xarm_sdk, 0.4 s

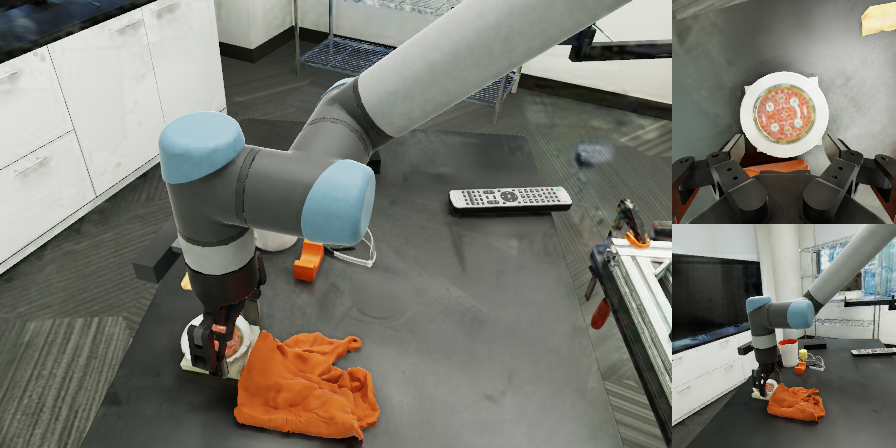R 629 -4 29, -1 0 -100, -25 -97 0, 85. Camera 487 404 577, 4 -76 -65, -100 -6 1
arm.set_servo_cartesian([628.7, -4.1, 29.0, -179.9, 0.3, -14.7])
arm.set_gripper_position(847)

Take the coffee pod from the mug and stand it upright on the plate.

arm.set_servo_cartesian([629.4, -4.9, 54.0, -179.9, 0.2, -14.7])
arm.set_gripper_position(850)
